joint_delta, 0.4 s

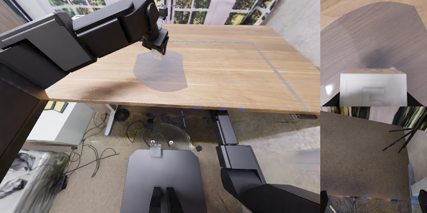R joints -5 10 1 -86 1 1 34, 607 -275 -200, 84 -9 -53, 1 -98 19, 99. L joints 77 -24 -75 92 72 35 -73, 656 39 68, 40 -26 -88, -51 -86 2, 50. Torso joints 120. Base. Camera 217 25 315, 50 1 -87, 2 -100 0

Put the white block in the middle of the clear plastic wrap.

L485493482548500528534460 B500500500
